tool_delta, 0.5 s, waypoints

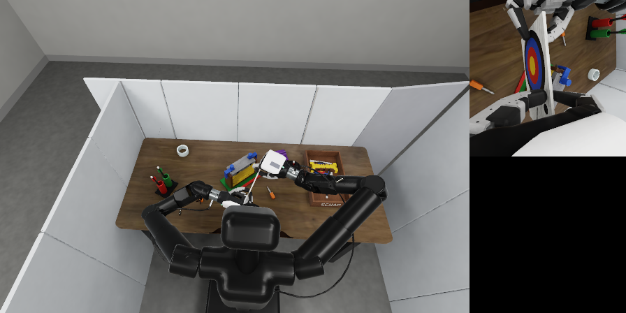R 97 949 572, -51 84 21, -76 -55 34, 4, tips -5 132 176, -4 154 173, -14 122 115, -33 124 111, -52 127 109. L 61 1013 513, 76 9 64, 63 15 -77, 4, tips 9 132 174, 7 155 172, 17 124 115, 36 124 110, 55 128 108. Camera 1253, -1 82 57, 100 1 0

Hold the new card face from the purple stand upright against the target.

R499501499500499500526t500489506i500508504l500500500 L499500500500500500496r500500500
